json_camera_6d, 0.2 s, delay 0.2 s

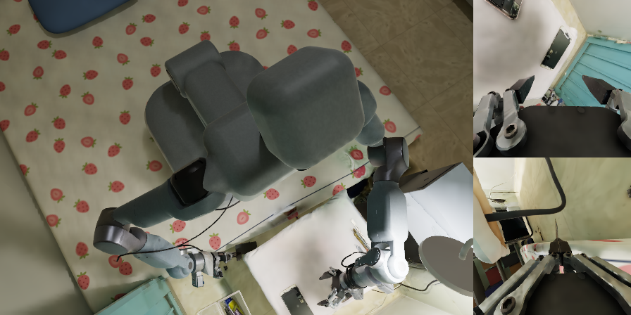R 10 423 1325, 77 4 64, -64 19 75, 2. L 290 472 1056, -47 55 69, -29 64 -71, 92. Camera 1516, 0 -22 -98
{"right": {"position": [0.010, 0.423, 1.325], "rotation": [0.094, 0.981, -0.171, -0.637, 0.191, 0.747], "gripper": 0.002}, "left": {"position": [0.290, 0.472, 1.056], "rotation": [0.833, 0.533, 0.147, -0.285, 0.642, -0.712], "gripper": 0.092}}

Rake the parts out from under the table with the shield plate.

{"right": {"position": [0.081, 0.394, 1.347], "rotation": [0.029, 0.983, -0.182, -0.520, 0.170, 0.837], "gripper": 0.000}, "left": {"position": [0.290, 0.472, 1.056], "rotation": [0.833, 0.533, 0.147, -0.286, 0.642, -0.711], "gripper": 0.092}}
